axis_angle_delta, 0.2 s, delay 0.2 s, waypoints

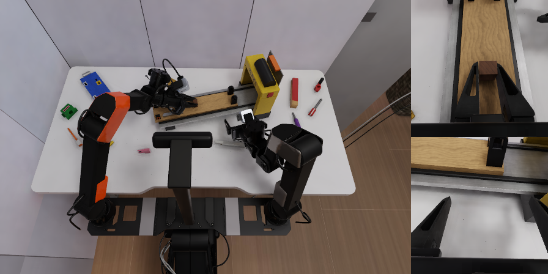R 335 -187 65, 90 25 -36, 29 -96 6, 97. L 396 -16 81, 20 -84 -50, -97 -23 0, 20. Camera -178 -37 896, 46 -2 -89, -1 -100 2

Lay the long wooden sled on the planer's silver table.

right position: 0.0 0.0 -0.1; rotation: 0.50 -0.85 -0.17 0.8
left position: 0.0 0.0 -0.1; rotation: 0.42 0.59 0.68 0.4; gripper: 3.3
